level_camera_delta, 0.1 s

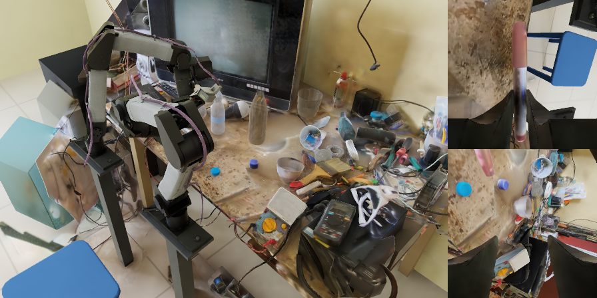R -107 695 895, 66 46 59, 43 -88 20, 60. L -136 753 1020, 19 76 -63, -51 -47 -72, 14. Camera 894, 0 64 77, 100 0 0

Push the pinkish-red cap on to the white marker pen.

R495501504507518530501 L501515506496502489486
